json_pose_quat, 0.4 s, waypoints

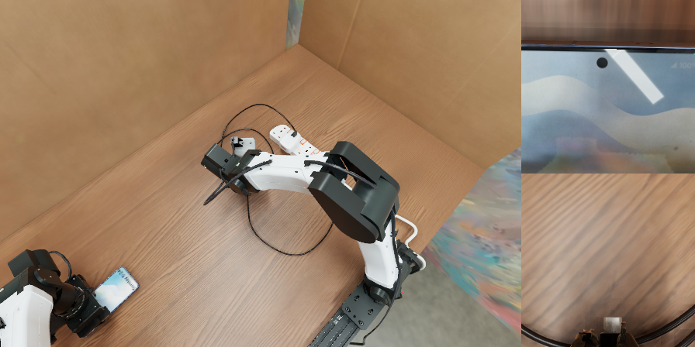R 450 -238 44, 39 -42 -82, -67 -74 6, 10. L 441 273 17, -3 7 -100, 100 8 -3, 75. Camera 147 0 773, 33 -32 -89, -69 -72 0
{"right": {"position": [0.450, -0.238, 0.044], "rotation": [0.133, 0.894, -0.333, 0.269], "gripper": 0.010}, "left": {"position": [0.441, 0.273, 0.017], "rotation": [0.034, -0.677, -0.735, -0.014], "gripper": 0.075}}

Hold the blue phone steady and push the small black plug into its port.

{"right": {"position": [0.446, -0.176, 0.084], "rotation": [0.088, 0.914, -0.226, 0.325], "gripper": 0.000}, "left": {"position": [0.441, 0.272, 0.033], "rotation": [0.035, -0.679, -0.733, -0.011], "gripper": 0.069}}
